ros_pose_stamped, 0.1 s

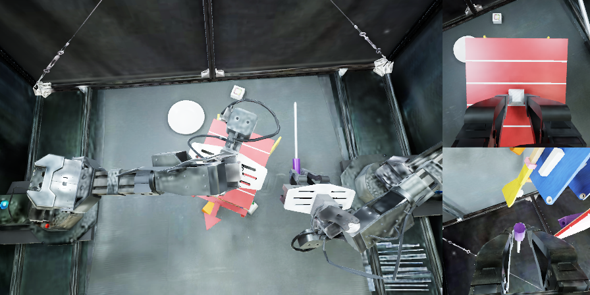R 4 -181 278, 65 20 -73, 3 96 29, 17. L 29 -29 307, 38 -17 -91, -42 -91 -1, 20. Camera -160 -4 981, 32 -1 -95, -7 -100 -1
right_pose: {position: {x: 0.0043, y: -0.1809, z: 0.2784}, orientation: {x: 0.066, y: 0.929, z: 0.133, w: 0.340}}
right_gripper: {position: 0.0165}
left_pose: {position: {x: 0.0293, y: -0.0288, z: 0.3074}, orientation: {x: 0.954, y: -0.210, z: 0.210, w: 0.043}}
left_gripper: {position: 0.0197}

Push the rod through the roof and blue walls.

right_pose: {position: {x: 0.0070, y: -0.1822, z: 0.2774}, orientation: {x: 0.065, y: 0.927, z: 0.131, w: 0.346}}
right_gripper: {position: 0.0000}
left_pose: {position: {x: 0.0320, y: -0.0294, z: 0.2968}, orientation: {x: 0.950, y: -0.215, z: 0.224, w: 0.039}}
left_gripper: {position: 0.0002}
